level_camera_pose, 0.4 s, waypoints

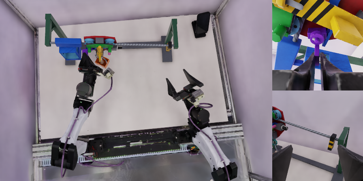R 192 1027 262, -44 -42 79, 87 0 49, 86. L -232 1072 376, 12 -7 99, 28 96 3, 8. Camera 1391, 1 98 19, 100 -1 0
R548757316456458579587500549086 L442768344512493599528596503008

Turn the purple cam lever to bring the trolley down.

R548757316455457578587500550086 L441766344511500599494600501000
